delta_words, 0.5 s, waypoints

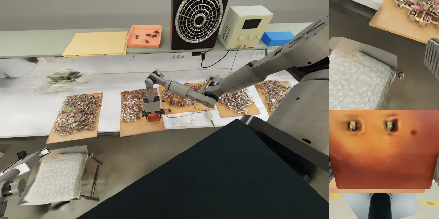R -74 778 484, 0 100 1, 99 0 17, 77. L -683 725 232, -38 68 63, 86 0 51, 81. Base. Head -31 54. Camera 833, 0 81 58, 100 0 0

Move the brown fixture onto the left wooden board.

R right 1 down 24 near 1 tipaway 0 close 41 L right 0 B500500500 E500499
